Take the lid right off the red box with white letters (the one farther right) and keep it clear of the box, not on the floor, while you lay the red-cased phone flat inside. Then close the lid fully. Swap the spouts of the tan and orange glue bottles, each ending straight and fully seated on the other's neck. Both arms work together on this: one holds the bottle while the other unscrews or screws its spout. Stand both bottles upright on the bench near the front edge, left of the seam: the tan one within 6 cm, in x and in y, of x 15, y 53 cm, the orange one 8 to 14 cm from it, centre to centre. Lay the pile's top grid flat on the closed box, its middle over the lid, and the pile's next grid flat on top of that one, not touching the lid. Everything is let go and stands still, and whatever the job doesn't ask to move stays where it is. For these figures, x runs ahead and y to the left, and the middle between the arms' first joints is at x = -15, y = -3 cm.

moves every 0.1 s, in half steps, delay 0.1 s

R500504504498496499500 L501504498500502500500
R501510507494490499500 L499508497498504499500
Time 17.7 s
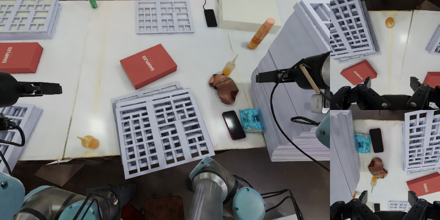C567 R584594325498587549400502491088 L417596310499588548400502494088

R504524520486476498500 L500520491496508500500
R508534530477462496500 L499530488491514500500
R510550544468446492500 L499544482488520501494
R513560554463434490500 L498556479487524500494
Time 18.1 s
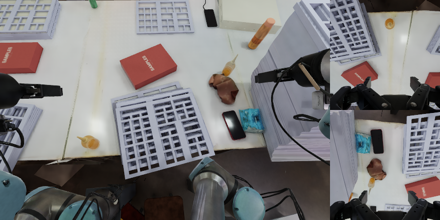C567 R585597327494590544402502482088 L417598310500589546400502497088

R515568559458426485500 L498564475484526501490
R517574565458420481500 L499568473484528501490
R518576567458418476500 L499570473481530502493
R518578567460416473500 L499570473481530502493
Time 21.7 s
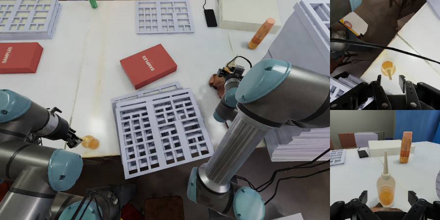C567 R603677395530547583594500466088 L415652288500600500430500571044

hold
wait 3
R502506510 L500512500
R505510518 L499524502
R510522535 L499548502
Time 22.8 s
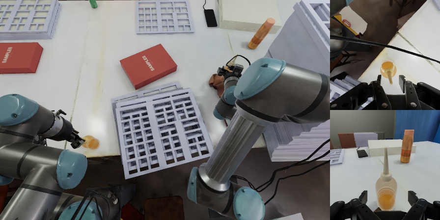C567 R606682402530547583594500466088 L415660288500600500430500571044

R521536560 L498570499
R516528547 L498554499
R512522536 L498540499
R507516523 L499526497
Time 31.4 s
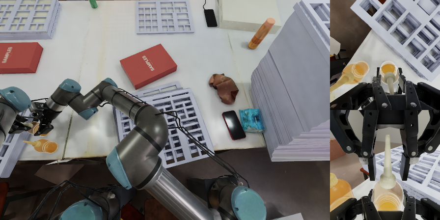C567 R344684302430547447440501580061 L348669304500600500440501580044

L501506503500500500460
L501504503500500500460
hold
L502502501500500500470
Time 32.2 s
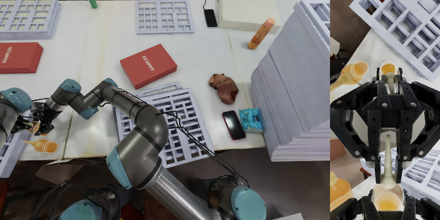C567 R344684302430548447440501580060 L348670305500600500440500580026

hold
L500500500500492500490
L500498500500484500490
L500498500500460500490
L500496500500438500490
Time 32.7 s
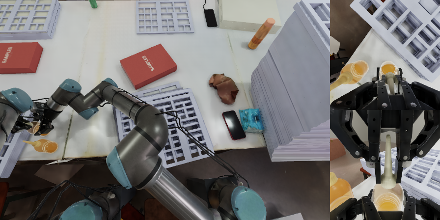C567 R344684302430548447440501580060 L348670305500600500438500579026

L500496500500412500490
L501496498500394500490
L501498498500380500490
L501498498500374500490
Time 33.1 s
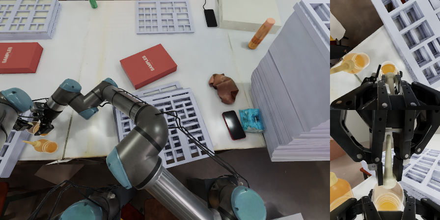C567 R344684302430547447440501580060 L348669305500600500413500549026

L500498500500370500490
L500498500500368500490
L498498499500366500490
L498498499500366500490
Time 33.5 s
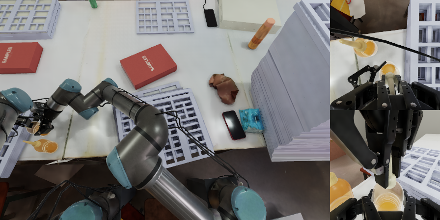C567 R344684302430547447440501580060 L348669305500600500400500497026

L501496498500368500490
L501494498500370500490
L501488498500386500490
L501484498500402500490
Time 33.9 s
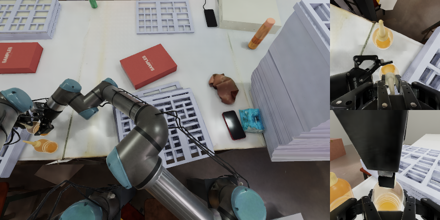C567 R344684302430547447440501580060 L348669305500600500413500451026

L501468498500432500490
L501454498500456500490
L500448500500476500490
L500446500500488500490
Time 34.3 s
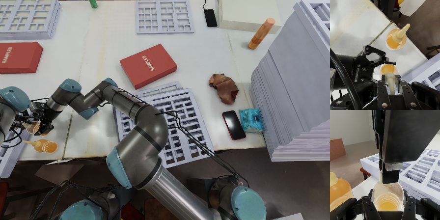C567 R344684302430547447440501580060 L348666304500600499435499424026

L499458502
L499470502
L499480502
L499488502
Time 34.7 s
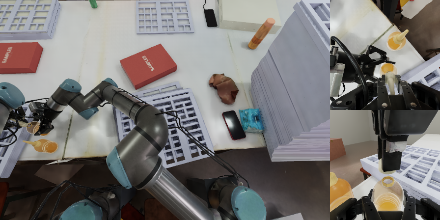C567 R344684302430547447440501580060 L348662305500600499436499423026

L499492502
L500494500
hold
hold
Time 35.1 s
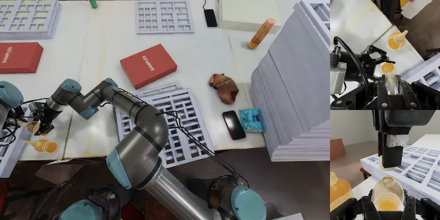C567 R344684302430547447440501580060 L348661305500600499436499423026

hold
hold
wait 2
R501502498499500497523 L498500510
R501500498499500497523 L497500521
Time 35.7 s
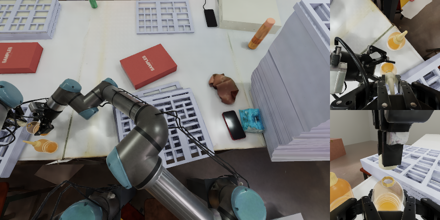C567 R344684302430547447440501580060 L348660305500600500436500423026

R500500500499500497523 L492496551
R500500500501500498523 L490494579
R504494502500500500518 L486494608500506500490
R508490506 L485496629500510500490
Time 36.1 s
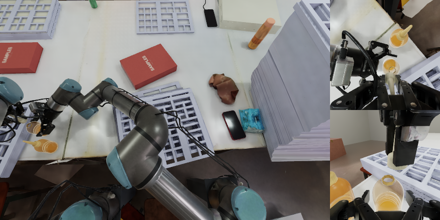C567 R344685302430548447440502580083 L347660311500600500436500423026

R525478518 L484510640500526500490
R539466529 L484522645500542500490
R555454534 L486544641500566500490
R568448538 L487560635500584500490
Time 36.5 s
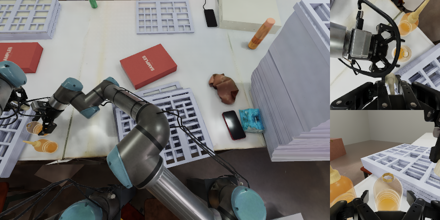C567 R348683304430548447440502580083 L345661328500600500427500431026

R577452520499496502500 L488574631500600500490
R583458501501492503500 L489584629500608500490
R587470465501488503500 L490588627500614500490
R588480437501484503500 L491592626498616499490
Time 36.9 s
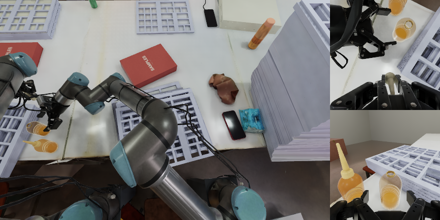C567 R357679307431548446439502579083 L343670344500600500406500467026

R586488418501482503500 L491594617498610499490
R582494408501480503500 L490594608498602499490
R567496421501482503500 L492596584500580500490
R552496434501486503500 L495598564500560500490
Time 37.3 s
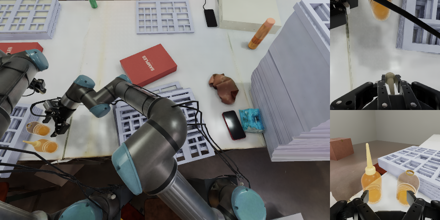C567 R367678297435548441433501574083 L342681357500600500401500511026

R532496453501490503500 L498594539500538500490
R519494469 L498590523500522500490
R508494482 L499572511500510500490
R503492488 L500556504
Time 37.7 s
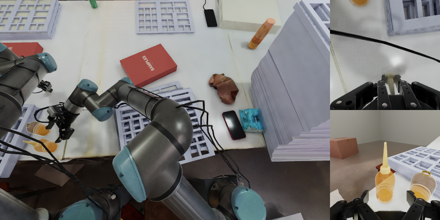C567 R371679292437547439430500572083 L342691362500600500403500526026

R501492494 L502538501
R500492496 L501524498
R499492497 L501514498498502499518
R499494497 L501510498498502499518
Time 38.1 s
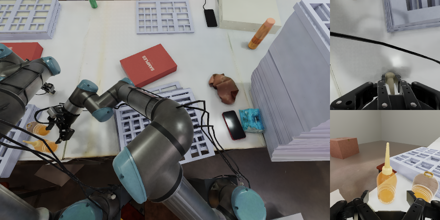C567 R371678291437547438430500571083 L342695362500600500404500527026

L501508498498500499518
L501506498498500499518
L500504500500500500513
hold
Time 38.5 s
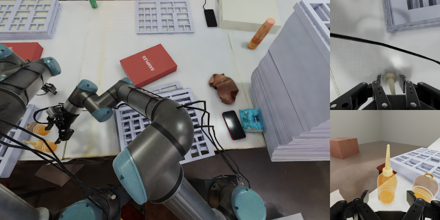C567 R371677291437547438430500571083 L342696362500600500404500527044

hold
hold
hold
hold
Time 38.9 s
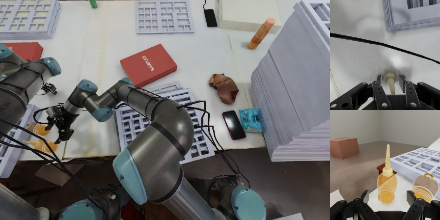C567 R371677291437547438430500571083 L342696362500600500404500527044

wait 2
R490510493 L501492498
R481518485 L501482498
R464530468 L501454498
R450538455 L500428500
R446542449 L500396496
R445542446 L500372491
